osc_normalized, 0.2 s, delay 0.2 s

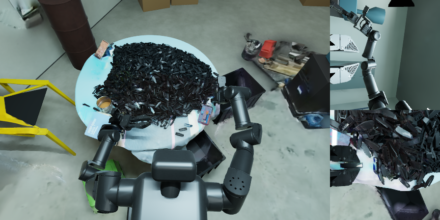R 675 -327 53, 42 1 -91, 3 -100 0, 15. L 410 120 211, -12 -91 40, -99 16 7, 25. Camera -117 29 1174, 53 0 -85, 3 -100 2

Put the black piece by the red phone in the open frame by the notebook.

[0.001, -0.003, -0.003, 0.000, 0.000, 0.000, 1.00, 0.000, 0.000, 0.000, 0.000, 0.000, 0.000, 0.52]
